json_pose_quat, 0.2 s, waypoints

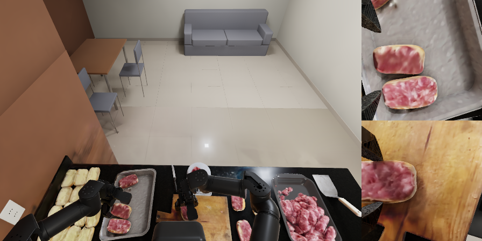R 364 -30 48, 0 0 -100, -26 97 0, 69. L 349 367 82, 0 0 -100, -97 24 0, 95. Camera -43 -23 1188, 70 3 -71, 3 -100 -1
{"right": {"position": [0.364, -0.030, 0.048], "rotation": [0.002, 0.131, -0.991, 0.000], "gripper": 0.069}, "left": {"position": [0.349, 0.367, 0.082], "rotation": [0.001, 0.617, -0.787, 0.000], "gripper": 0.095}}

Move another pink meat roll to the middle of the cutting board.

{"right": {"position": [0.363, -0.030, 0.043], "rotation": [0.002, 0.132, -0.991, -0.001], "gripper": 0.066}, "left": {"rotation": [0.000, 0.618, -0.787, 0.000], "gripper": 0.094}}
